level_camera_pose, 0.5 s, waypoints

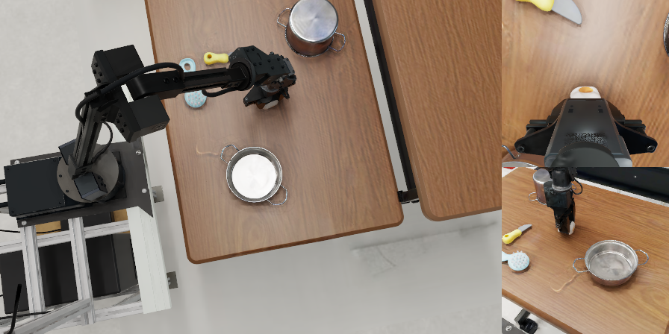R 33 869 250, -1 100 -1, 90 1 43, 27. Camera 895, 0 99 14, 100 0 0
R508717312499600499590501543027

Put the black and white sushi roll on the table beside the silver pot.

R509718313499600499590501543052
